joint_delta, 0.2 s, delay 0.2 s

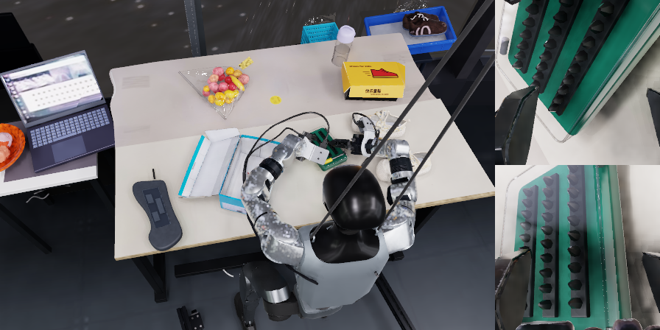R joints -55 -38 5 37 50 64 30, 414 -134 32, 56 65 -52, 29 -74 -61, 62. L joints -75 28 -58 29 17 -1 -52, 405 -35 38, 43 -51 -75, -58 48 -66, 59. Camera -326 255 1088, 55 -6 -84, -11 -99 0

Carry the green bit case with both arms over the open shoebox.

R493499509505500499512499 L500500500500499501500499
